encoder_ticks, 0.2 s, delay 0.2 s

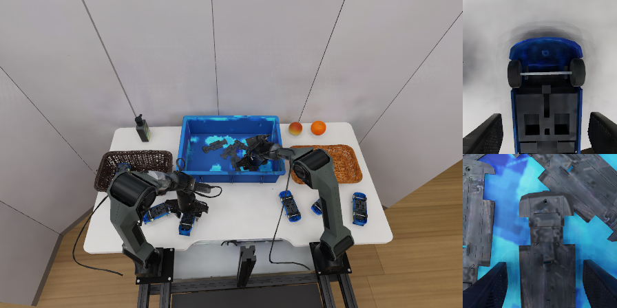R joints 30 126 -78 -17 29 30, 407 -84 18, 30 8 -95, 27 -96 0, 60. L joints -32 102 -38 -6 42 -15, 165 188 36, -19 4 -98, -21 -98 0, 67. Camera -192 35 1018, 55 -2 -84, -4 -100 0
2393,3478,1165,1858,2375,2393,60,1689,3210,1620,1985,2521,1873,67

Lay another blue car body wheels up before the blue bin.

2393,3483,1163,1857,2367,2393,61,1694,3224,1626,1970,2499,1887,53
